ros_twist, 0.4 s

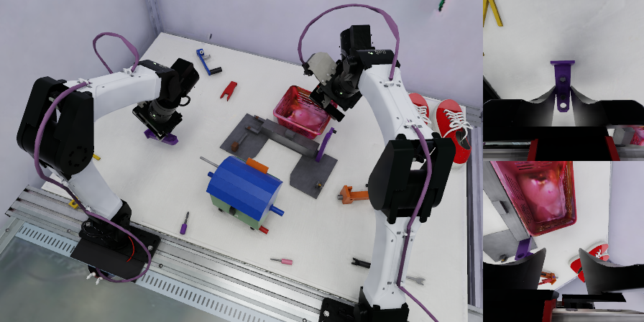R 492 -126 142, 44 20 -87, 86 -36 35, 74. L 285 316 76, 14 49 -86, 95 -31 -2, 31. Camera -153 -67 800, 50 17 -85, 33 -94 1

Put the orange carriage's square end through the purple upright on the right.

right_twist: {linear: {x: -0.041, y: -0.100, z: -0.047}, angular: {x: -0.18, y: 0.32, z: -0.29}}
right_gripper: {position: 0.088}
left_twist: {linear: {x: 0.063, y: -0.030, z: 0.015}, angular: {x: -0.44, y: 0.15, z: 0.13}}
left_gripper: {position: 0.000}
